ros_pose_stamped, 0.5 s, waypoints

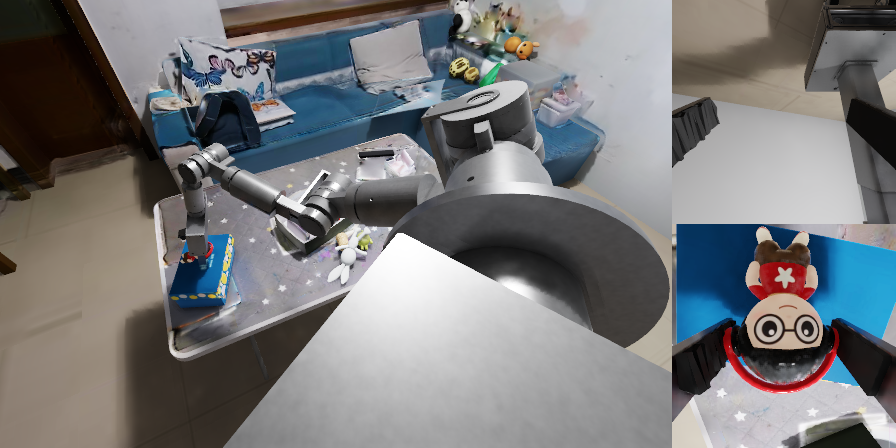R 717 -265 145, 13 16 -98, 78 -63 0, 67. L 542 450 161, -73 0 -68, 0 -100 0, 96. Base. Head -52 48. Camera 40 -49 918, 41 -53 -75, -80 -60 -1
right_pose: {position: {x: 0.7172, y: -0.2646, z: 0.1448}, orientation: {x: -0.898, y: -0.427, z: -0.094, w: 0.044}}
right_gripper: {position: 0.0668}
left_pose: {position: {x: 0.5421, y: 0.4496, z: 0.1610}, orientation: {x: 0.918, y: -0.002, z: -0.397, w: 0.001}}
left_gripper: {position: 0.0960}
base: {forward: 0.0000, left: 0.0000, turn_left: 0.000}
head: {pan: -0.916, tilt: 0.839}

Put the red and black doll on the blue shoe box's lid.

right_pose: {position: {x: 0.7175, y: -0.2619, z: 0.1456}, orientation: {x: -0.898, y: -0.427, z: -0.094, w: 0.044}}
right_gripper: {position: 0.0259}
base: {forward: 0.0000, left: 0.0000, turn_left: -0.001}
head: {pan: -0.915, tilt: 0.839}
